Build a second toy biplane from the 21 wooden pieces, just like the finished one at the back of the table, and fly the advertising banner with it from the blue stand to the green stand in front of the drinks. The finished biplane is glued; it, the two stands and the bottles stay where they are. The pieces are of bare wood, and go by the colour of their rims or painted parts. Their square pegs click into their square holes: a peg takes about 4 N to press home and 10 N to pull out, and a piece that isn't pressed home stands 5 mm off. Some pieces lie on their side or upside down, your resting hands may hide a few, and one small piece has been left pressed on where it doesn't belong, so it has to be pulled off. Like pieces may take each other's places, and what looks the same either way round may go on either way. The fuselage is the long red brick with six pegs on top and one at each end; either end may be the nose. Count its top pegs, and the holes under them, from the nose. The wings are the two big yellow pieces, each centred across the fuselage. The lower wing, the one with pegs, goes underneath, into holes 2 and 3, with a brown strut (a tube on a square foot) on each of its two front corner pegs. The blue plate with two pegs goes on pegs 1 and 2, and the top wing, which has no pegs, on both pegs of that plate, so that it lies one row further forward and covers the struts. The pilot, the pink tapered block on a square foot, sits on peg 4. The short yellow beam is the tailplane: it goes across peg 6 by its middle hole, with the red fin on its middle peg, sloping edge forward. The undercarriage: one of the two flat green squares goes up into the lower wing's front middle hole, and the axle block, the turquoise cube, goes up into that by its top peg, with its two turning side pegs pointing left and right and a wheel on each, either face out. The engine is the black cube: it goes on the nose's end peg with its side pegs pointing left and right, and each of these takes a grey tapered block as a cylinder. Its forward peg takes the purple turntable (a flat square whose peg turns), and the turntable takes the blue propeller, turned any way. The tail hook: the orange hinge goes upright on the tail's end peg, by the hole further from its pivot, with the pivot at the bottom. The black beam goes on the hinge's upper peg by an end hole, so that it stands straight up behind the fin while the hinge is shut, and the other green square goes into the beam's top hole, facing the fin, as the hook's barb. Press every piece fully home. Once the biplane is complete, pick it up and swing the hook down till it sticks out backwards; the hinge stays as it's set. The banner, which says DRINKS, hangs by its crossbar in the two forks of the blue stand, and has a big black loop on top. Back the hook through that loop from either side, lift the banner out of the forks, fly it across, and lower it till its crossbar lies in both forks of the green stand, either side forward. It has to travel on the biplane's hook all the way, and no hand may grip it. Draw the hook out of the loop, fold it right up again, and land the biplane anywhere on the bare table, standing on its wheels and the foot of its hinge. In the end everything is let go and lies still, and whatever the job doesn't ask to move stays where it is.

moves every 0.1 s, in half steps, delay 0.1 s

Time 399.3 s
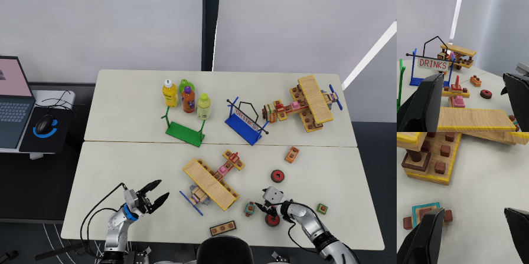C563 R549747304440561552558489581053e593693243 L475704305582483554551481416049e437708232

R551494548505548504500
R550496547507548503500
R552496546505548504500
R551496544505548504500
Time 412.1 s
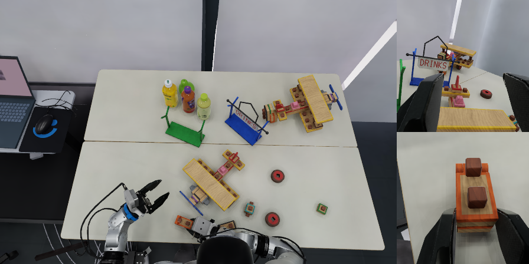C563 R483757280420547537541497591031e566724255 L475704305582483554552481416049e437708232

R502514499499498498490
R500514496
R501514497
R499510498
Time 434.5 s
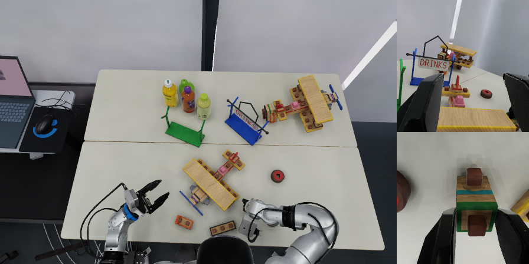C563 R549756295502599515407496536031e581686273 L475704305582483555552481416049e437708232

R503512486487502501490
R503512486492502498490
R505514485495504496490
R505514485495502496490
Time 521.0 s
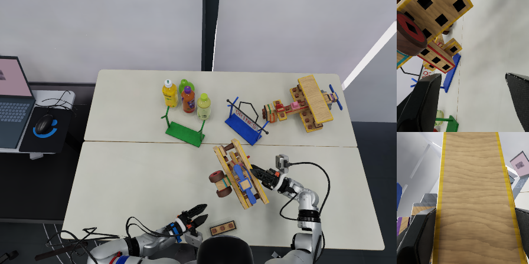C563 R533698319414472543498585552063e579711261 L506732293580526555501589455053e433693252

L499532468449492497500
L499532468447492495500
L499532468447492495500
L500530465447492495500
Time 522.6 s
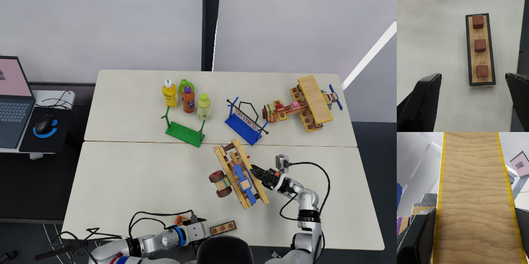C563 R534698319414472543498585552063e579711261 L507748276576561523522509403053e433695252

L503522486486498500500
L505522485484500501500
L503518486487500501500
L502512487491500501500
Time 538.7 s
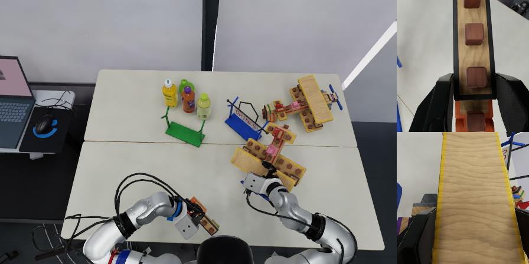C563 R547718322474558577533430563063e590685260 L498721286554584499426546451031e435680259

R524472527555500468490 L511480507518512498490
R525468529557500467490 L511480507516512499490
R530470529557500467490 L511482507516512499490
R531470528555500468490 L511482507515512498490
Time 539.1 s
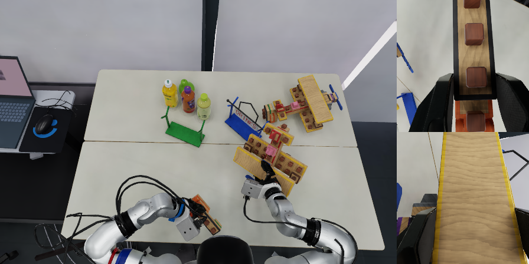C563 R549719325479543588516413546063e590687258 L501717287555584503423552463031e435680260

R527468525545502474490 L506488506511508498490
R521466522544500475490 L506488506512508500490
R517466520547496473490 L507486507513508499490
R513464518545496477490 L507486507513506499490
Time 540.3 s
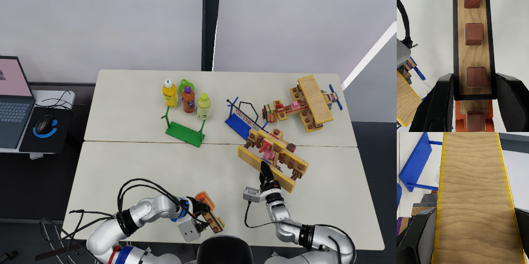C563 R553719329479517596488402515063e591689257 L504713288557582509420557481031e436680263

R507470507518500496490 L500496504
R505482504511502498490 L500498504
R501490502
R500494500
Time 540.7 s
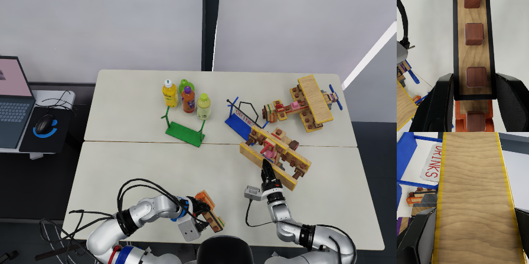C563 R554715330479510597486401508063e591689257 L504712289557582509421558480031e436680263

R497496499
R497498499
hold
hold
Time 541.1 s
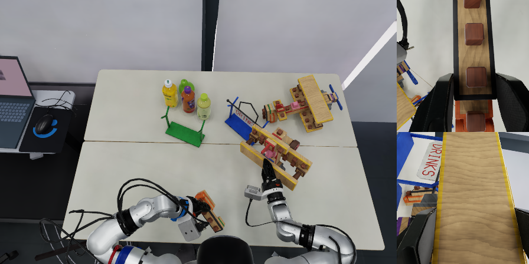C563 R554714330480509598486401506063e591689257 L504712289557582509421558480031e436680263

hold
R501502502510496489490 L503494501506506499490
R504504502521492477490 L507490503511508498490
R506506501529490468490 L509486504515512498490
R506510501527488464490 L512486504515512498490
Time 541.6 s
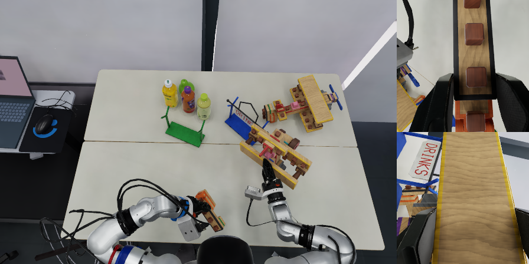C563 R554713331477502597479402497063e591689257 L505711289558581511420559485031e437680263

R506510501527488464490 L512486504515512498490
R506508501526488463490 L512488504516512499490
R506508501526488463490 L510488505516512499490
R508508502526490463490 L510488505518512498490
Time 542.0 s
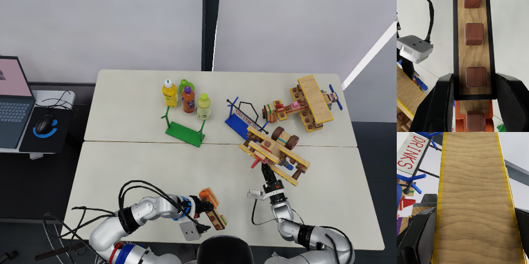C563 R555713331469491595461410479063e590691257 L507709290560579514421561496031e437681265

R509508504525490461490 L509490506518512498490
R509506504525490461490 L510490505517512497490
R509508504522490460490 L513488506517512497490
R511510503521490461490 L511488507515512498490
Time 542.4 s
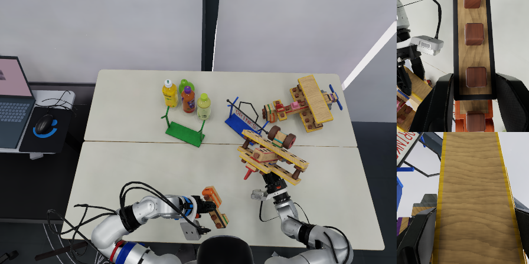C563 R555713332460485590447423464063e590692258 L509707291561577517421561507031e438681267

R512510504520490460490 L511488507518512498490
R515510505519492458490 L510490505518512498490
R513510506519492458490 L510492505518512498490
R516510507517492459490 L511492507517514497490
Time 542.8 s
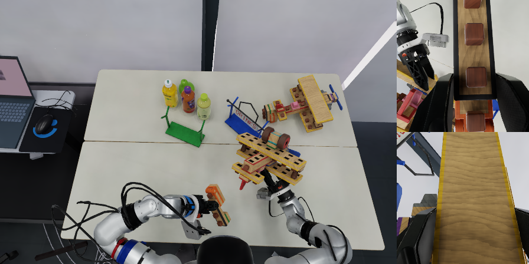C563 R555713332448484584436443449063e590692258 L511705292563575520423561519031e439682269

R516510507516494457490 L511492507517514497490
R519510507514496458490 L511492507518514498490
R521510508513496457490 L511492507520514497490
R525508510513498457490 L514492508520514497490
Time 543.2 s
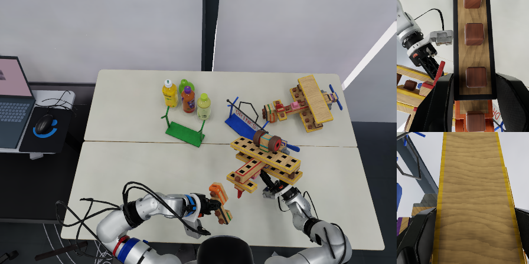C563 R554714332437489577430465438063e589691260 L513704293566572522426559531031e440683270

R528510511511500465490 L517494513526518496490
R529512513508504474490 L520496513528520497490
R527508514505508485490 L515496512522516498490
R526504515503510493490 L511500510516510499490
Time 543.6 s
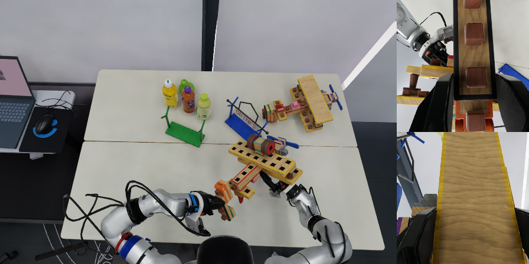C563 R555716332430499572429485431063e589690260 L517702295571566525432555548031e442684273

R523500514502510499490 L511502510513508499490
R524502516503510501490 L512502509513510499490
R527502516503512501490 L512502512513510499490
R527502516502514503490 L511502510513508499490
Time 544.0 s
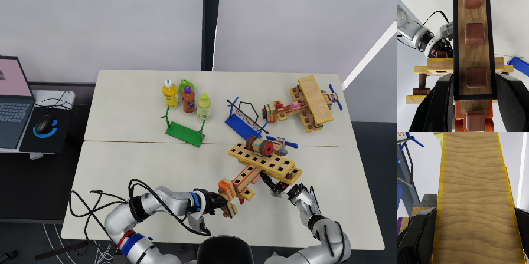C563 R555717332429501570430487429063e589691261 L519702297573564526435551557031e444686275

R526496515502512503490 L507500507508504497490
R522494512502512503490 L503500505
R519494512504510502490
R519494512503512501490
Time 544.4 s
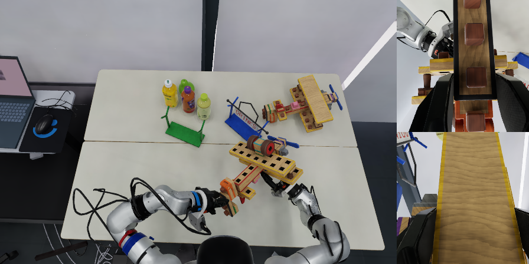C563 R556718332429501571430487430063e589692261 L521702297574562526438549561031e445687276

R520494513503512501490
R521494511503510501490
R517496508503508501490
R508496505
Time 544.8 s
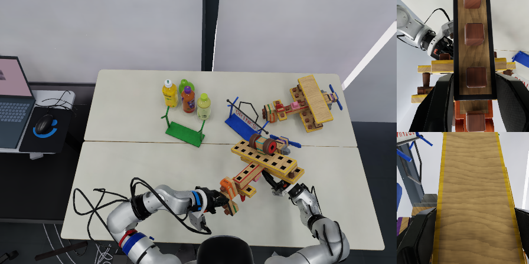C563 R558717333432500573428487432063e589692261 L521702298574562527437549561031e445687276

hold
hold
hold
hold
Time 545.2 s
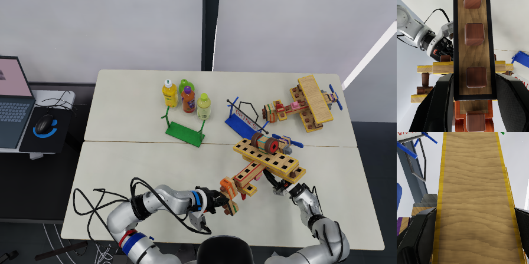C563 R559717334433499574426488434063e589692261 L521702298574562527437549561031e445687276

L501496506498502501490
L503492512496504505490
L503494512496504505490
L500502504495502503490
L498506501
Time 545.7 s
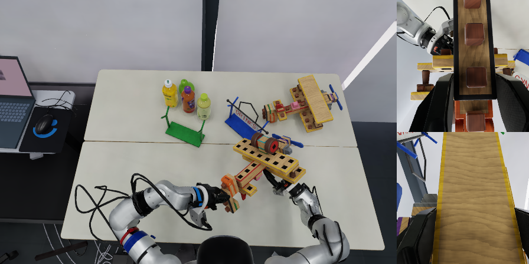C563 R559717334433499574426488433063e589692261 L521701300574563525438549561031e447686278

L502504499
hold
hold
hold
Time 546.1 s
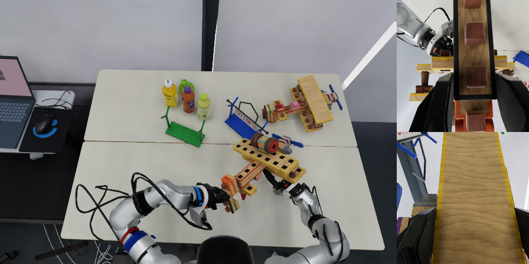C563 R559717334433499574426488433063e589692261 L521701300574563525438549561031e447686278

hold
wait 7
L502498499
hold
L503500501
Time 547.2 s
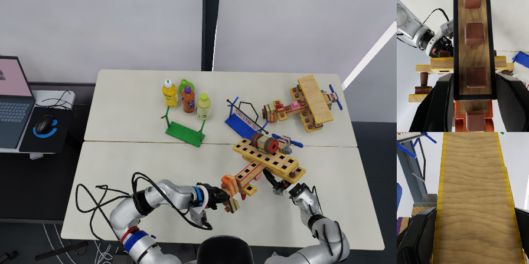C563 R559717334433499574427488433063e589692261 L522701300573563525437549561031e447686278

hold
L502500503
L502500503
L502500503
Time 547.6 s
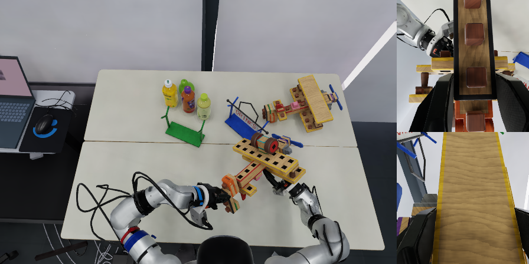C563 R559717334433499574427488433063e589692261 L522701300574563524438549561031e447686278

L502502503
L503500505
L503500505
L500500504
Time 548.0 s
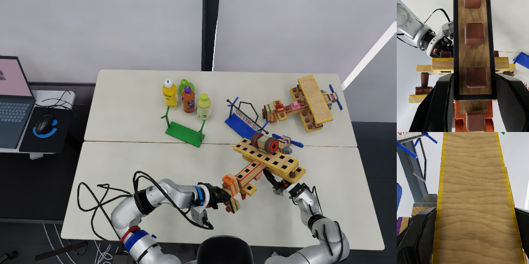C563 R559717334433499574426488434063e589692261 L522701300574563524438550561031e448686279

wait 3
L497498499
L492498495
L491498494
L491498494
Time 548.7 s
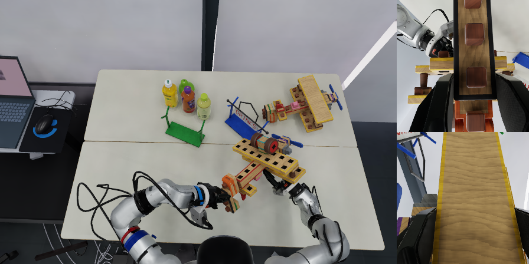C563 R558717334432499574427488433063e589692261 L522702300573564524437549561031e447686278

L494498494
L497498495
L500498496
L502500496
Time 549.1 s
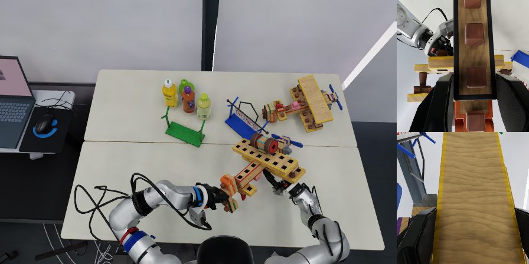C563 R558717334433499574427488433063e589692261 L521701300573564525437548561031e446685278

L503500498
hold
hold
hold
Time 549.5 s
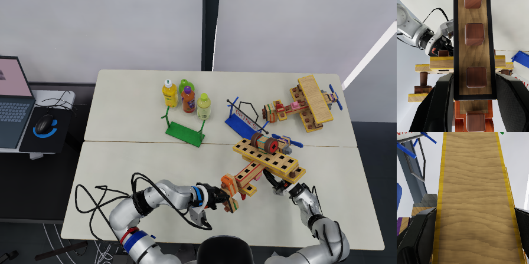C563 R559717334433499574427488433063e589692261 L521701300573563525437549561031e447686278

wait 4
L502500499
L503500498
hold
L503500501
hold
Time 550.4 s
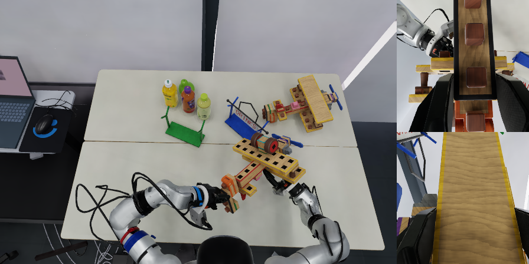C563 R559717334433499574427488433063e589692261 L521701300573563525437549561031e447686278

L504500502
L502500503
L502500503
L500502504
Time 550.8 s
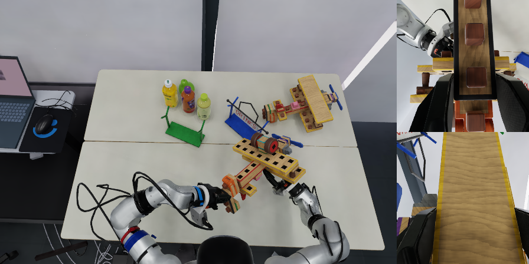C563 R559717334433499574427488433063e589692261 L522701300574563524438549561031e447686278

L501502506
L501502506
L501502506
L500502504
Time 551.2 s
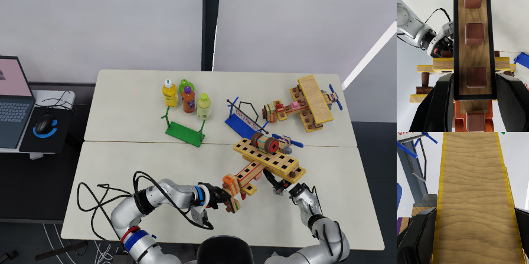C563 R559717334433499574426488434063e589692261 L522701300574563524438550561031e448686279

L500502504
L500502504
hold
L496500500
L491500496
L491500496
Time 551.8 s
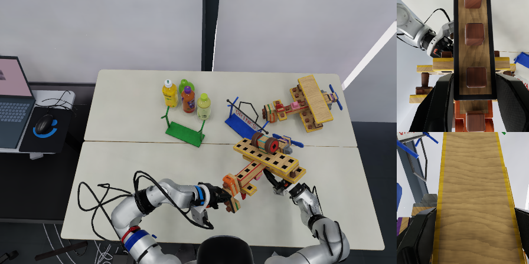C563 R559717334433499574426488434063e589692261 L522701300574563524438549561031e448686279

L491498496
R504500502 L492498495
R504500502 L492498495
R504500502 L497498495
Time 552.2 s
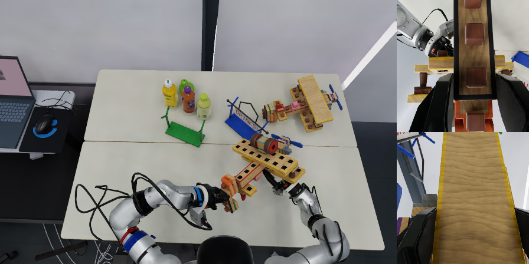C563 R558717334432499574427488433063e589692261 L521702300573564525437548561031e447685278

L501498497
L502498499
hold
L503500501
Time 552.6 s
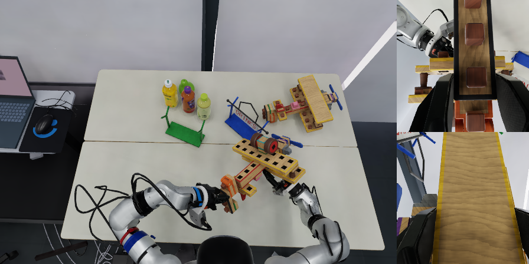C563 R558717334432499574427487433063e589692261 L521701300573564525437548561031e446685278

hold
hold
hold
hold
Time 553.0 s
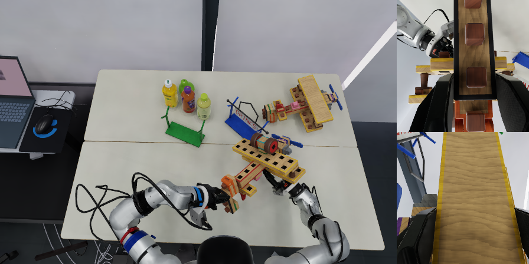C563 R558717334433499574427487433063e589692261 L521701300573563525437549561031e447686278

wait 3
L500498500
hold
hold
L501500502
hold
L503500501
L504500500
L503500501
L504502502
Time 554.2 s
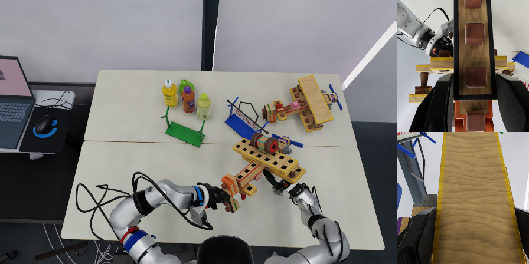C563 R558717334433499574427487433063e589692261 L522701300573563525437549561031e447685278

L502502503
L504502502
L502500503
hold
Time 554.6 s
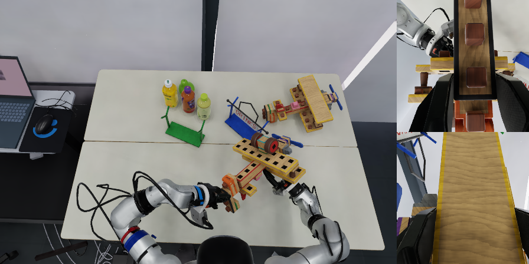C563 R559717334433499574427487433063e589692261 L522701300573563524438549560031e447686279

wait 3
R496502498 L503500505
R493502497500498500490 L505500509
R490502495500494500490 L506500510500498500490
R484502493500492500490 L506500510
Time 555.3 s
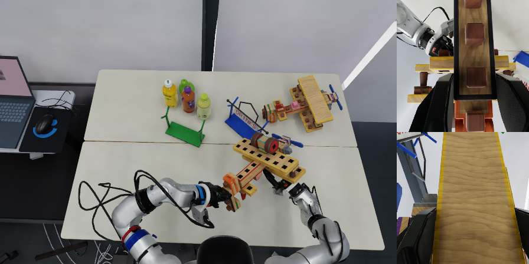C563 R559717334433499574426487434063e589692261 L523701301573563524438549561031e448686279

R483502492500492500490 L504500510
R483502492500492500490 L505498509
R484500493500492500490 L504498507
R486502492500492500490 L503498505
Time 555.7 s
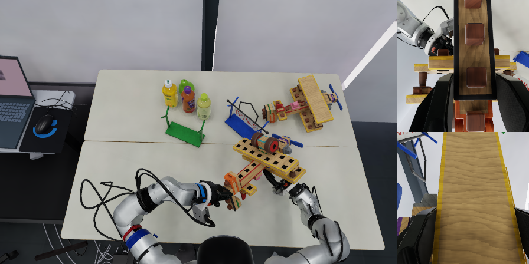C563 R559717334433499574426487434063e589692261 L524702302573564524437549561031e449686280

R486502492500492500490 L500498504
R486500492500492500490 L500498504
R487500494500494500490 L500498504
R487500494500494500490 L500498504
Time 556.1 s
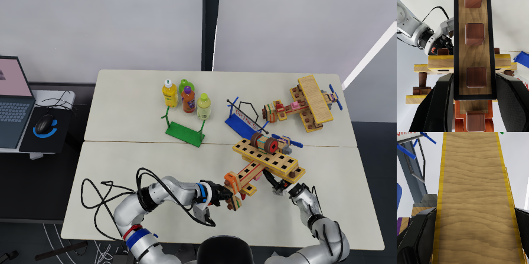C563 R558717334433499574427487433063e589692261 L524702302573564524437549561031e449686280

R487500494500494500490 L502498503
R488500496501494502490 L502498503
R488500496501494502490 L502498503
R493500497500496500490 L501498506
R500500500500500500490 L501498506501500497490
R503500501 L503500508501502497490
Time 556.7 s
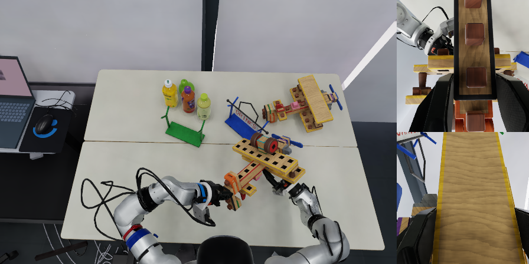C563 R558717334433499574426487433063e589692261 L524702302573564524437549561031e449686280

R503500501 L500500504
R503500501500500500490 L498498501
hold
L496498498
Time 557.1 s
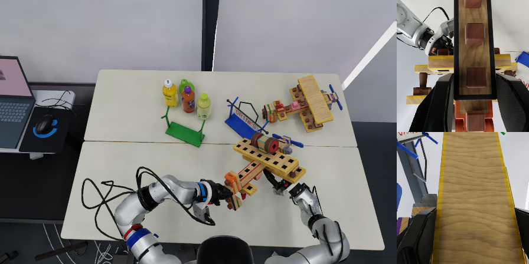C563 R559717334433500574426487434063e589692261 L524702303574563523439549561031e450686280

L494496499
L494496499
L493498500
R506500501 L492498498
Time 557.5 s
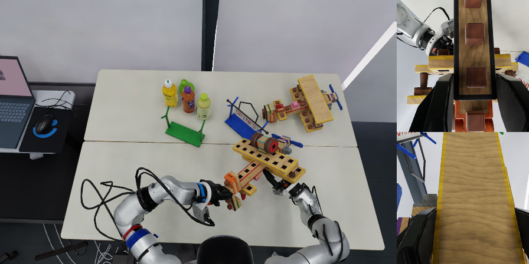C563 R558717334433499574427487433063e588692261 L524702302574563523439549562031e449686280

R506500501 L492498498
R506500501 L492498498
R506500501 L491498501
R506502501 L491498501
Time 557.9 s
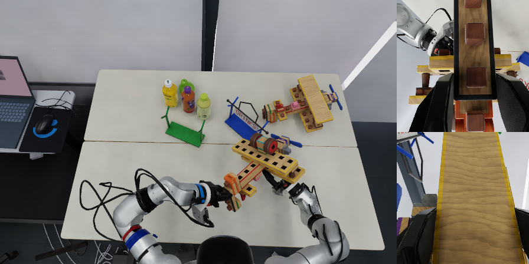C563 R558717334432499573428487432063e588692261 L524702301574563523439549562031e449686280

R506502501 L488498500
R506502501 L488498500
R506502501 L490498499
R506502501 L488498500
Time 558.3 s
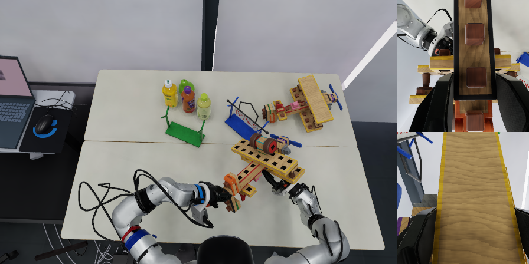C563 R557717333431499573428487432063e588692261 L523702301575563522439550562031e448686279

R506502501 L488498500
R507502503 L489500502
R500500500500500500490 L500500500500500500490
hold
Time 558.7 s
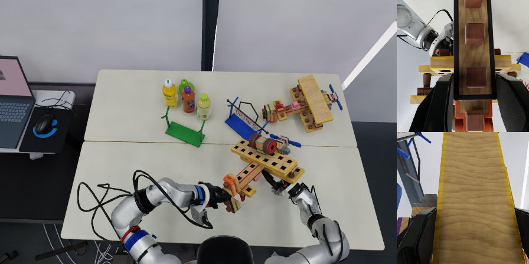C563 R557717333431499572428487431063e588692261 L523701300575563522440550562031e448686279

hold
hold
hold
R506502501500504500490 L497500507
R509502504498506501490 L496502512502496503490
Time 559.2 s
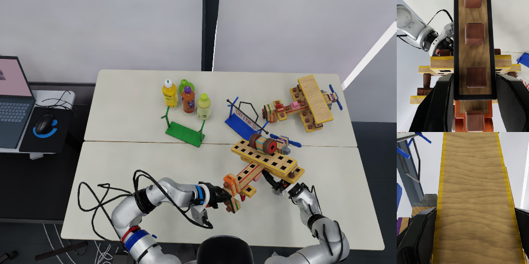C563 R557717333431499572428488431063e588692261 L523702300575563522440550562031e448686279

R509502504498506501490 L495502510
R508502502 L494500506
R508502502 L494500501
R508502502 L493500500
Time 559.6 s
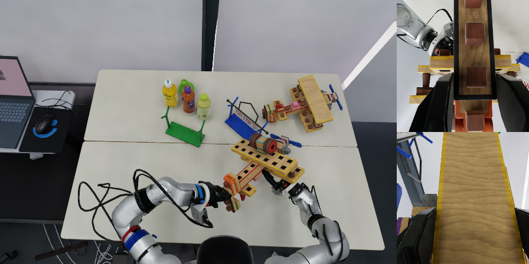C563 R557717333431499573428487432063e588692261 L523701301575563522439550562031e448686279

R508502502 L491500501
R500500500500500500490 L500500500500500500490
hold
hold
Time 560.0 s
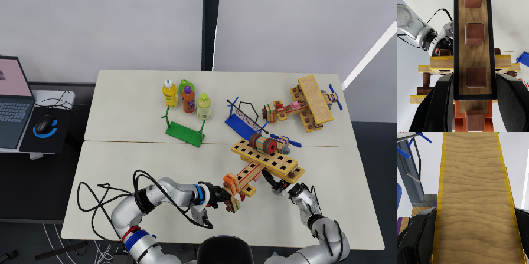C563 R557717333431499573428487432063e588692261 L523701301575563523439550562031e448686279

hold
hold
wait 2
L498500501500500500519
L498500501500500500519
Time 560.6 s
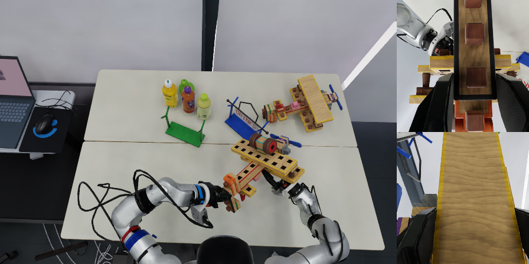C563 R557717333431499573428487432063e588692261 L523701301575563523439550562033e448686279

L499500498500500500514
hold
hold
hold
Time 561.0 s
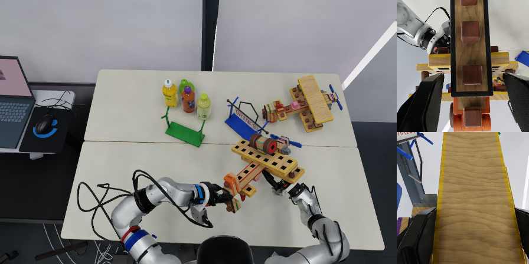C563 R558717333432499573428487432063e589692261 L522701301574563523439549562049e448686279

hold
L485488495
L471476492501498497500
R494498499496498505490 L459462487496496493500
